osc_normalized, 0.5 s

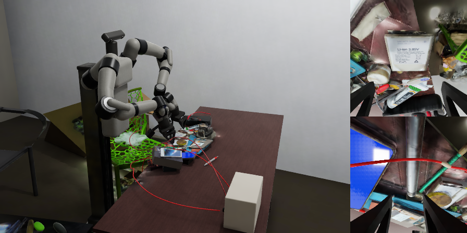R 317 -12 75, 26 22 -94, -66 75 -1, 38. L 273 209 70, 8 33 -94, -96 26 1, 80. Camera 930 -1583 823, -33 88 -34, 94 35 0

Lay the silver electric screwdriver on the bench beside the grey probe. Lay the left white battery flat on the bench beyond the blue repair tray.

[-0.001, -0.004, -0.001, -0.002, -0.003, -0.007, 0.16, -0.001, 0.001, 0.002, 0.006, -0.008, 0.004, -0.80]
